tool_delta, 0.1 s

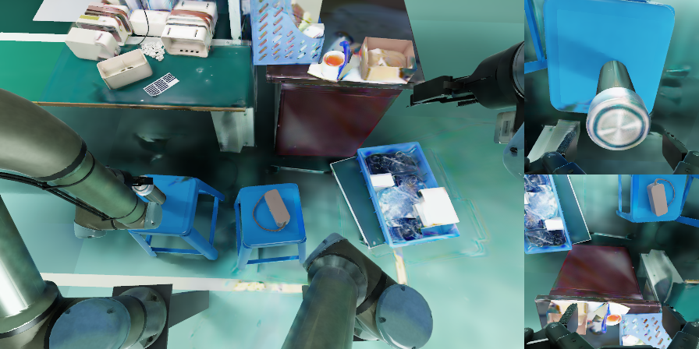R 325 370 309, -4 89 46, -100 -2 -4, 88. L -463 900 351, -1 94 34, -100 0 -4, 87. Camera 793, 1 92 39, 100 -1 0

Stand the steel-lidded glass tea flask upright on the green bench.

L500500502500500500500
